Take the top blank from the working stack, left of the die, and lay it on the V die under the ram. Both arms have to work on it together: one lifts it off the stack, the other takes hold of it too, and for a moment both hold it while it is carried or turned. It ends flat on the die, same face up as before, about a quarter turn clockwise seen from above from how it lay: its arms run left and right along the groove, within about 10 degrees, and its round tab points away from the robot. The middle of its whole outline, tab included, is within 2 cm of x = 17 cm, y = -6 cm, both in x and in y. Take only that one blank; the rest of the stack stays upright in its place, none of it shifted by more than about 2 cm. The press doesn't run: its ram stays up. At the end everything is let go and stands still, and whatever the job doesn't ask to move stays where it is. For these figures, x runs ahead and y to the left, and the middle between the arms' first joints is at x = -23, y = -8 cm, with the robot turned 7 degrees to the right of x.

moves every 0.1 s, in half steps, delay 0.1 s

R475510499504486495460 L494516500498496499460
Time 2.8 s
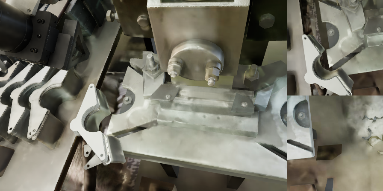C556 R582570275517588545594498466089 L452572322516588544593501464089

R451520498507472490460 L488530499499490498460
R428526496510458486460 L482542497499486498460
R421518498516454482473 L478538498501484496461
R424514503518452480483 L477530502506482495471
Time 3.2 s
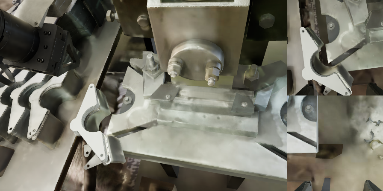C556 R574575274514587548598495479035 L451579321515590540594499467032

R425516507518452482500 L477530506506482495490
R428518510518452482500 L479534507506482495500
R430518513518454482500 L479534507505482497500
R430518513520454483500 L480534505505482497500
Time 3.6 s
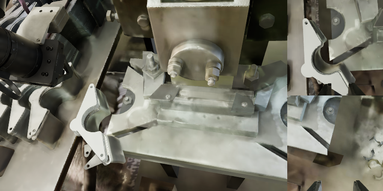C556 R561579274507582556599488504025 L448586320513591540597497475012

R430516513522456481500 L477532506505482497500
R432516513522456481500 L476532505506482495500
R433514516524458482500 L476534505506482495500
R436514519524458482500 L477534506505482497500
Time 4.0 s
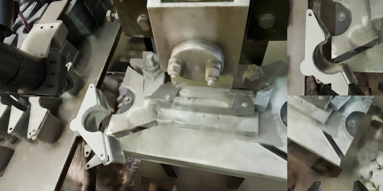C556 R548584274497577563594480529025 L444594320511591540598496483012

R436514519526458483500 L479534507505482497500
R436512521526460483500 L479532507505482497500
R433510522528460483500 L476534505505482497500
R435510525529460486500 L476534505505482497500
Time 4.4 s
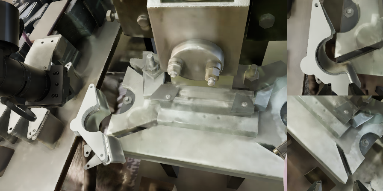C556 R536589275487572568582470548025 L442601319509592539599494491012

R435510525531460486500 L477534506505482497500
R434508527531460486500 L477534506505482497500
R430504527533458487500 L477534506505482497500
R431504530534458489500 L476534505505480497500
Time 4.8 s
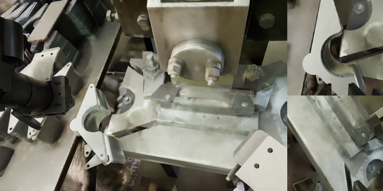C556 R525594277475567570567460562025 L439609319508592538600492499012

R431504530536458490500 L477534508505482497500
R427506529536456492500 L477536508503482497500
R421504529536454492500 L477536508503482497500
R418504530537452494500 L477540506502482499500
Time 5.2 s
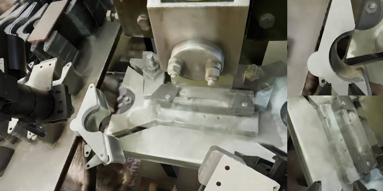C556 R516598280465560572550447569025 L435616318506592539599491507012

R416500530538452497500 L477544506501482498500
R417500528540452499500 L476544505501482498500
R415496527541450502500 L473544507501480498500
R416494530543450502500 L474544505501482498500
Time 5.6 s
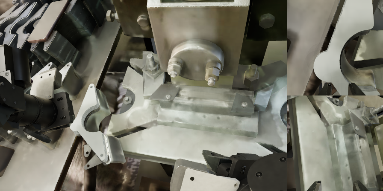C556 R505605284453555569531437572025 L433623318504593537598489516012

R416494530545450503500 L476544505501482498500
R415494527546448505500 L481528507502486499500
R416492526546448507500 L489512509504492499500
R416492526548448508500 L493500508504494501500
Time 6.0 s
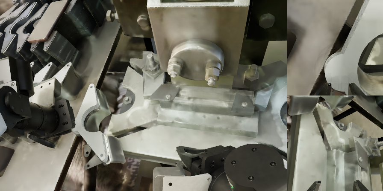C556 R495611289439548563514428568025 L430630318503593536597488523012

R417490526550448508500 L494500505
R421492527549450510500 L496502501
R420486531551450513500 L496502501
R420480537552450515500 L496502499
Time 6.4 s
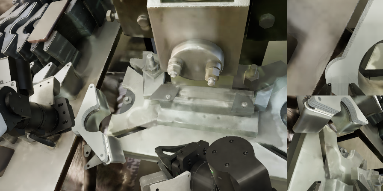C556 R484619292426541553498420559025 L430629319502593538596488524012

R422478538554450516500 L496502499
R429486536553452517500 L496502499
R436496534551452517500 L496502499
R441506533549452518500 L496502499
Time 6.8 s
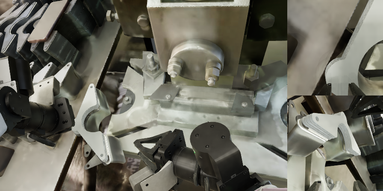C556 R473623299414528542491410542025 L430629319502592538596488524012

R445510530547454518500 L496502499
R455512526545456517500 L496502499
R463512519539460516500
R473512513532466513500
